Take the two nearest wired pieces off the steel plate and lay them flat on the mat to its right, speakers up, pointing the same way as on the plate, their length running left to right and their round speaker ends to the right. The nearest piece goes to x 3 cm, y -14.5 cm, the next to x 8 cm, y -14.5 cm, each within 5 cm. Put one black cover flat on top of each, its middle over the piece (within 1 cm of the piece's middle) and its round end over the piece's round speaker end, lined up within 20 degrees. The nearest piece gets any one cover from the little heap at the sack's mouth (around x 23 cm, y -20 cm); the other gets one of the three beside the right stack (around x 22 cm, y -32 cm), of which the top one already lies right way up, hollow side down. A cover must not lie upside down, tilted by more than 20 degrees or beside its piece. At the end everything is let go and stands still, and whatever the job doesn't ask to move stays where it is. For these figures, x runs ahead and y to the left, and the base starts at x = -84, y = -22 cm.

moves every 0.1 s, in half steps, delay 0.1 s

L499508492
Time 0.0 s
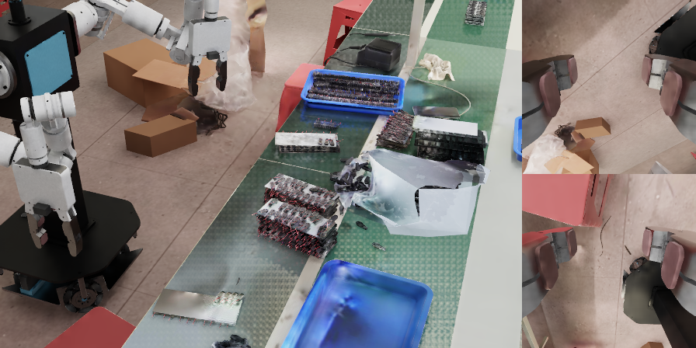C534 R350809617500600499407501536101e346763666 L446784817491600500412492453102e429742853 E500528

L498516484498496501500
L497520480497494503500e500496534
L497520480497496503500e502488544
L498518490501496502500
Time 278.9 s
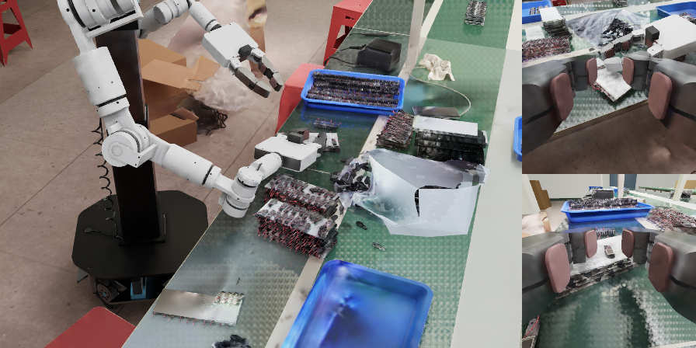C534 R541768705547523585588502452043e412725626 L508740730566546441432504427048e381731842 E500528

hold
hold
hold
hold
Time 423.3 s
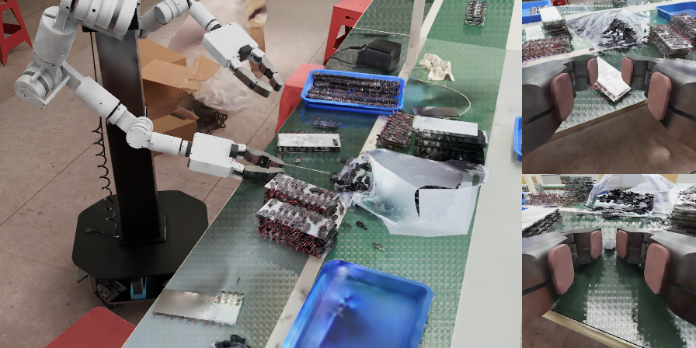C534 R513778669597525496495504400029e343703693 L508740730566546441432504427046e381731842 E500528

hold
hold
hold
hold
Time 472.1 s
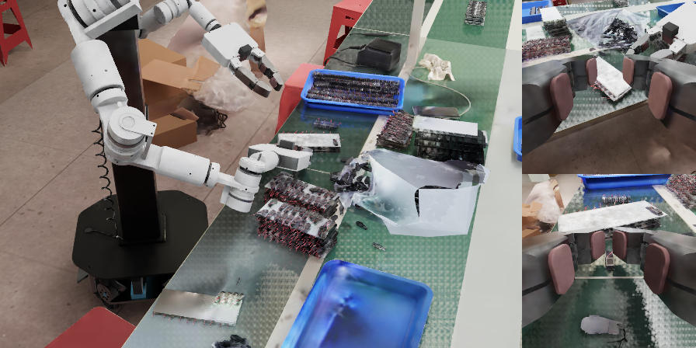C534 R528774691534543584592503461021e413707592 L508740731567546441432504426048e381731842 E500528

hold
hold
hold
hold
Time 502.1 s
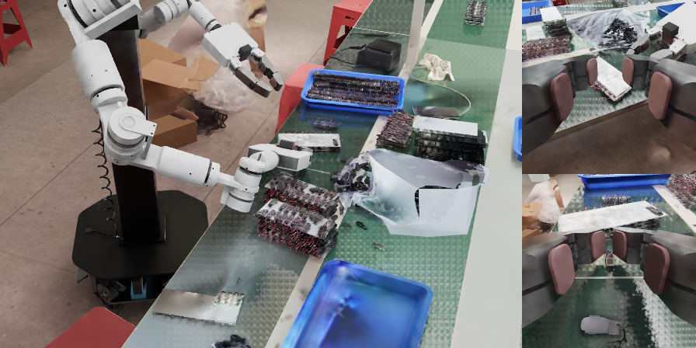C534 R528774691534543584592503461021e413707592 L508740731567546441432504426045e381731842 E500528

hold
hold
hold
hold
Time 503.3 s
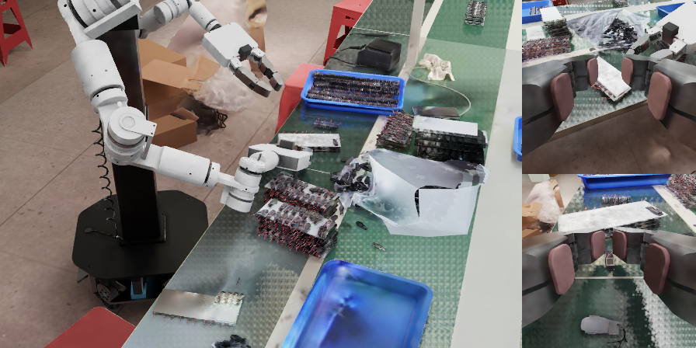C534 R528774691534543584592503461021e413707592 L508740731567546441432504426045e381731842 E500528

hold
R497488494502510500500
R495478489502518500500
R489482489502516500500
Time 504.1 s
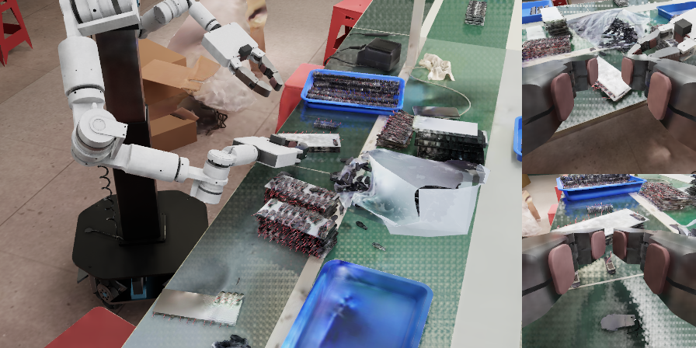C534 R527768688554540574580503440021e392704587 L508740731567546442433504426046e381731842 E500528

R472498486504532499505
R474498483504534499505
R481500492504520499500e433510534
R481502492504518499500e433516548
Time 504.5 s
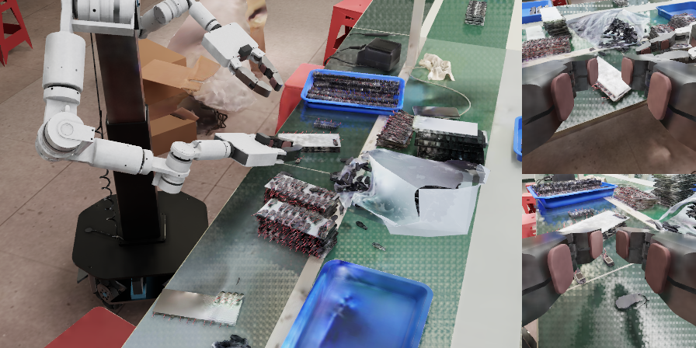C534 R523767684571536561564503423026e371704591 L508740730566546441432504427046e381731842 E500528

R484500480502528496500
R486502486504522499500
R483506490504520501506
R486504480502528496500
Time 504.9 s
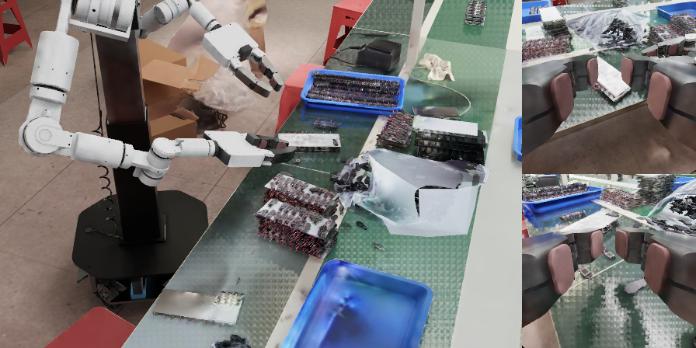C534 R520767681580534549551503414028e357708604 L508740730566546441432504427046e381731842 E500528

R488504486504522499500e435516597
R487506488504520501500
R488506480501524496500
R488506486504522497500e448506643
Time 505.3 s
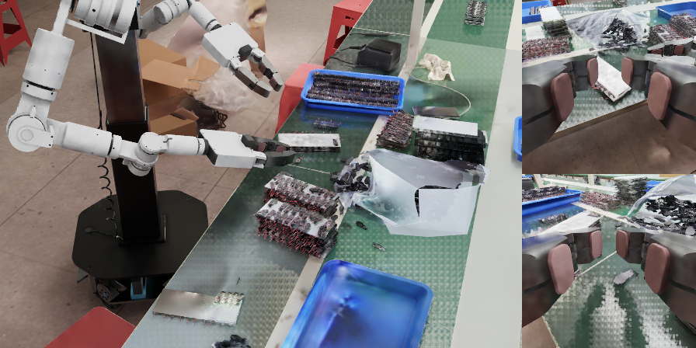C534 R519767677588531535536502407030e345711624 L508740730566546441432504426046e381731842 E500528

R489510489504522499505
R492510485502520498500
R491512491504518499500
R493510491502516498500
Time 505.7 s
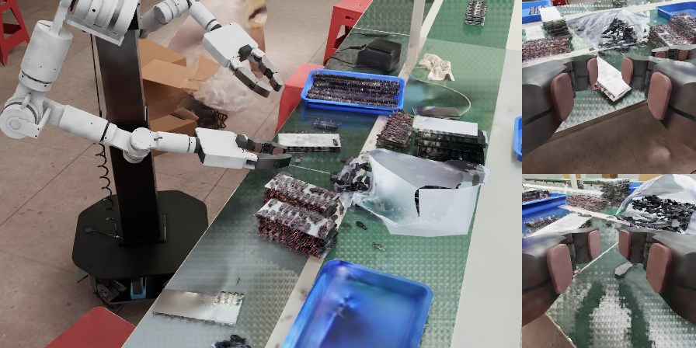C534 R516769675593529523523503403035e337711652 L508740730566546441432504427046e381731842 E500528

R497506494502512500500
R499506494502514498500
R499506494501518496500
R499508492502520498500
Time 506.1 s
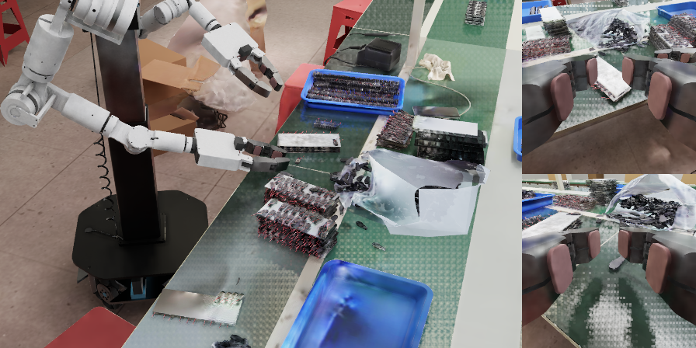C534 R515771672595527513513502401035e337708670 L508740730566546441432504426047e381731842 E500528

R501504494502516498500e516480579
R499506496502510498500
R500508498502506500500
R501508496500506500500
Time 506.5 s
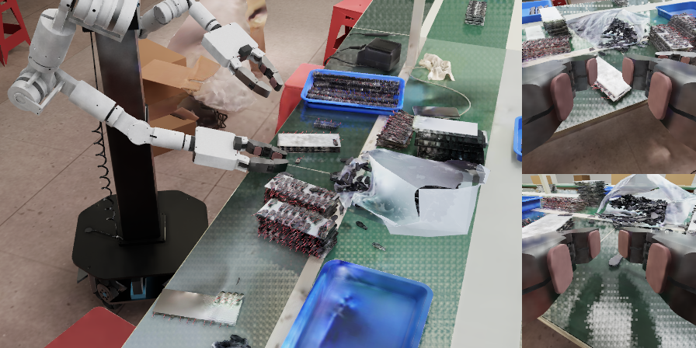C534 R515772672596526504503503400035e340704686 L508740730566546441432504426047e381731842 E500528

R500504498
R500506500502504500500
R500504498
R500504498500504500500
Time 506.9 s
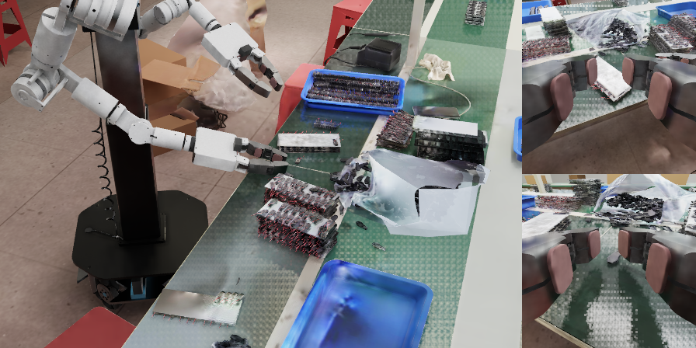C534 R515773671597526501500504400035e341704690 L508740730566546441432504426047e381731842 E500528

R500506498e511494524
R500504500500504498500
R501504496
R500506500502502500500
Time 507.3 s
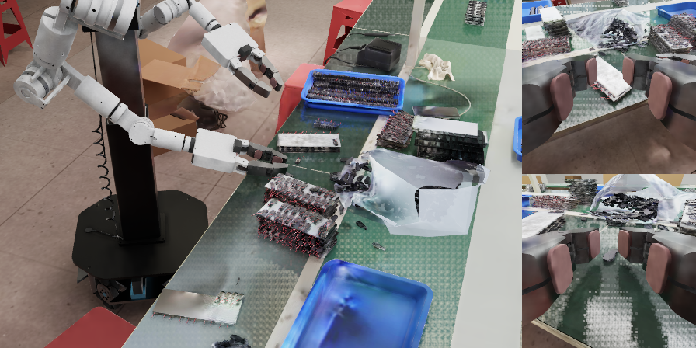C534 R515774670597525498498503400035e343703693 L508740730566546441432504426048e381731842 E500528

R502504500500504500500
R502502498
R502502502502502500500
R500504500500504500500
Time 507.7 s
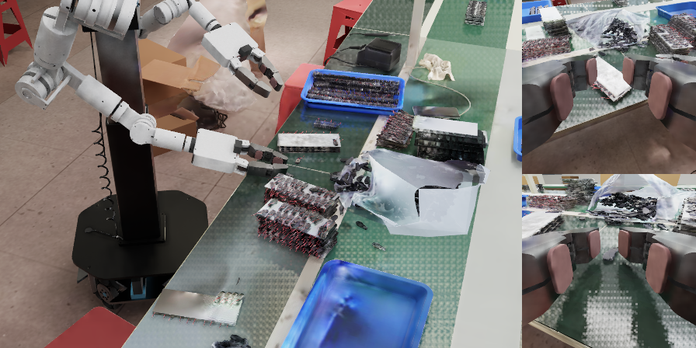C534 R515775670597525496495503400035e343703693 L508740730566546441432504426048e381731842 E500528

hold
hold
hold
hold
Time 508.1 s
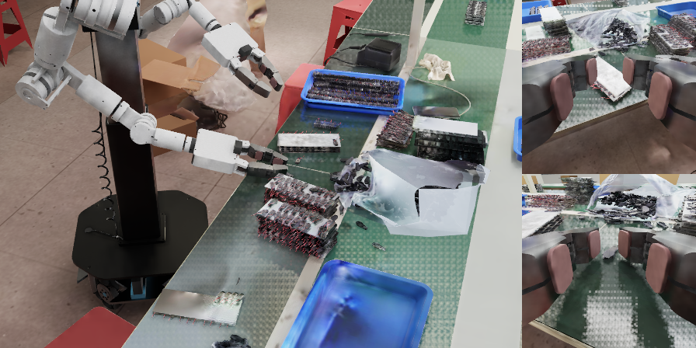C534 R515776670597525496495503400035e343703693 L508740730566546441432504426048e381731842 E500528

hold
hold
hold
hold
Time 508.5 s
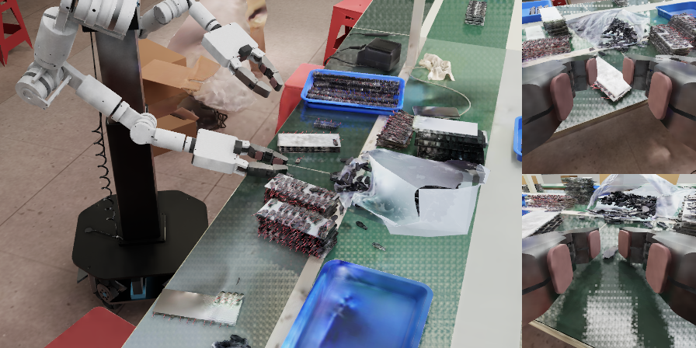C534 R515776670597525496495503400035e343703693 L508740730566546441432504426047e381731842 E500528

hold
hold
hold
hold
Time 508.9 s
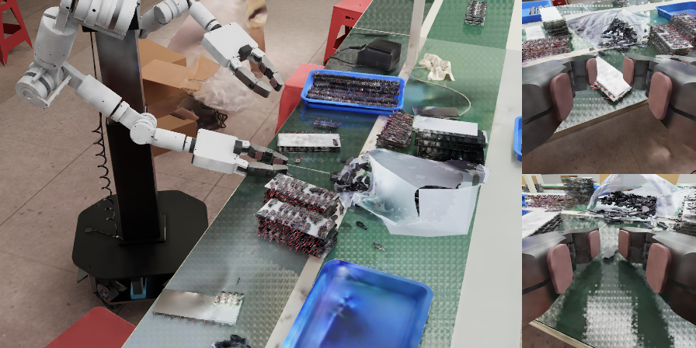C534 R515776670597525496495503400035e343703693 L508740730566546441432504426047e381731842 E500528

hold
hold
hold
hold
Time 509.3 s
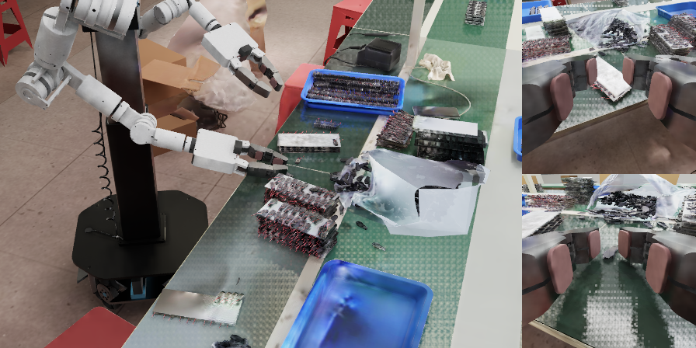C534 R515776670597525496495503400035e343703693 L508740730566546441432504426047e381731842 E500528

hold
hold
hold
hold
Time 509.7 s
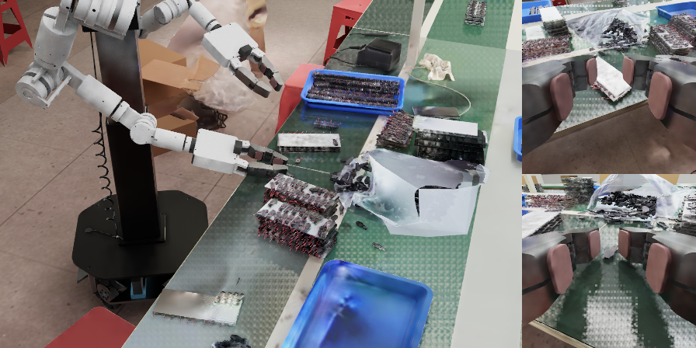C534 R515776670597525496495503400035e343703693 L508740730566546441432504426048e381731842 E500528

hold
hold
hold
hold
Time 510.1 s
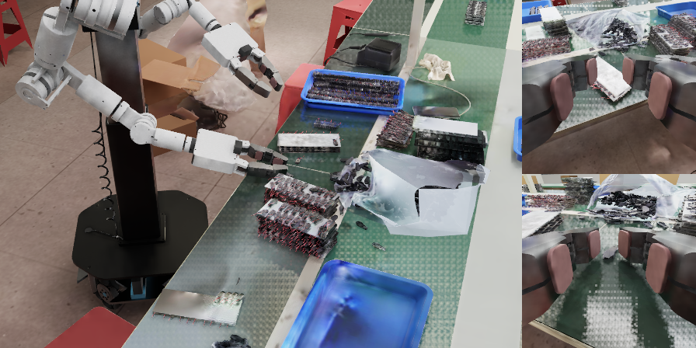C534 R515776670597525496495503400035e343703693 L508740730566546441432504426046e381731842 E500528

hold
hold
hold
hold
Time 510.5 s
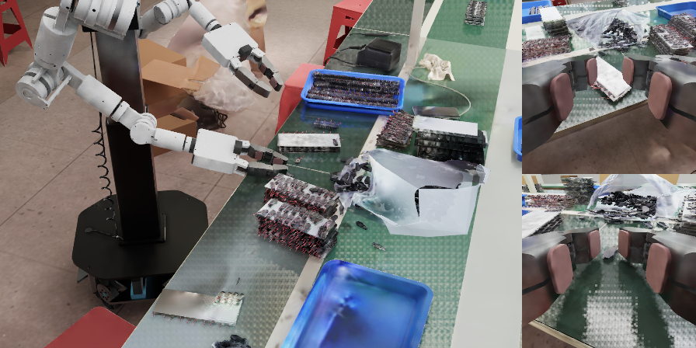C534 R515776670597525496495503400035e343703693 L508740730566546441432504426046e381731842 E500528

hold
hold
hold
hold
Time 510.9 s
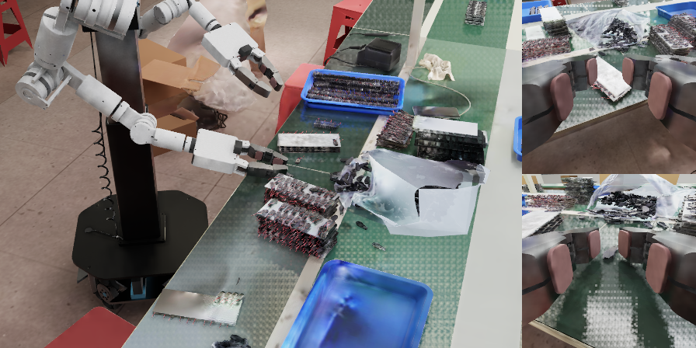C534 R515776670597525496495503400035e343703693 L508740730566546441432504426046e381731842 E500528

hold
hold
hold
hold
